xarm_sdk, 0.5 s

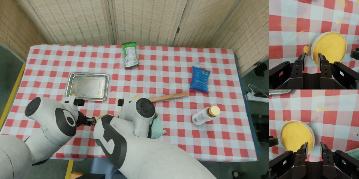R 360 52 89, -1 34 -94, 3 -94 -34, 28. L 357 194 84, 0 -34 -94, 4 -94 34, 27. Camera 231 -25 878, 37 1 -93, 4 -100 1
right.set_servo_cartesian([359.9, 52.4, 89.0, -160.3, 0.2, 1.9])
right.set_gripper_position(276)
left.set_servo_cartesian([356.6, 194.3, 84.5, 160.0, 0.7, 2.1])
left.set_gripper_position(274)

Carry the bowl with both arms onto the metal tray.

right.set_servo_cartesian([363.6, 64.9, 60.7, -159.7, -0.3, 1.9])
right.set_gripper_position(0)
left.set_servo_cartesian([359.3, 184.2, 57.5, 160.0, 0.3, 2.2])
left.set_gripper_position(3)
